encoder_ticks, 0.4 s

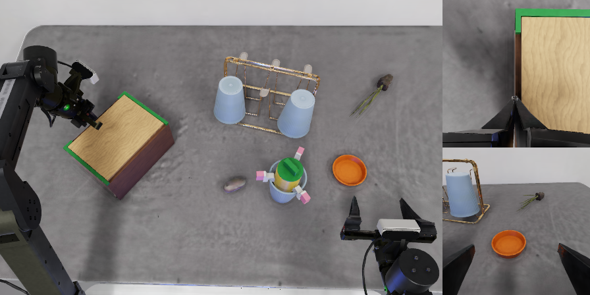R joints 3 1 0 -11 5 2, 240 -311 120, 96 -3 -27, -4 -100 -2, 94. L joints 10 115 101 -61 15 45, 446 335 118, 26 -21 -94, -60 -80 1, 0. Camera 1 -6 864, 44 3 -90, 2 -100 -3
2081,2065,2048,1927,2102,2073,94,2157,3352,3195,1353,2213,2561,0

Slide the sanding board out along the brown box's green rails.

2081,2065,2048,1927,2102,2073,94,2123,3293,3111,1394,2205,2532,0
